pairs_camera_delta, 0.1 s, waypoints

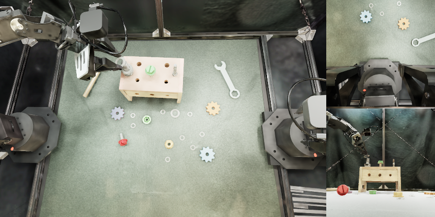R 308 41 374, -16 24 96, 2 -97 24, 58. L -129 -136 486, 67 10 74, -12 -96 24, 30. Camera 645, -5 -25 -97

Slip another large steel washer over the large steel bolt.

R: position x=+0 y=+0 z=+0 rotation rx=-0.1 ry=+0.2 rz=-0.2 | L: position x=+1 y=-1 z=+5 rotation rx=+0.5 ry=-0.4 rz=+0.3 grip=-11
